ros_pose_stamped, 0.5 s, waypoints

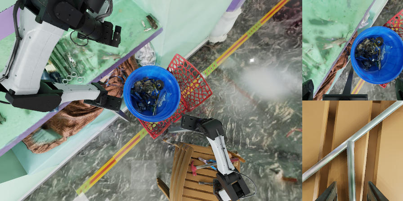R -340 -625 16, 9 -42 -90, -99 -17 -2, 35. L 191 232 710, 47 3 -88, 1 -100 -2, 98. Camera -121 -15 1136, 25 4 -97, 25 -97 2
right_pose: {position: {x: -0.3398, y: -0.6249, z: 0.0162}, orientation: {x: 0.745, y: -0.630, z: 0.173, w: 0.133}}
right_gripper: {position: 0.0351}
left_pose: {position: {x: 0.1911, y: 0.2318, z: 0.7102}, orientation: {x: -0.971, y: -0.004, z: -0.240, w: 0.012}}
left_gripper: {position: 0.0982}

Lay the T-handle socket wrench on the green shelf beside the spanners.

right_pose: {position: {x: -0.3387, y: -0.6278, z: 0.0169}, orientation: {x: 0.750, y: -0.625, z: 0.171, w: 0.132}}
right_gripper: {position: 0.0338}
left_pose: {position: {x: 0.1911, y: 0.2318, z: 0.7103}, orientation: {x: -0.971, y: -0.004, z: -0.241, w: 0.012}}
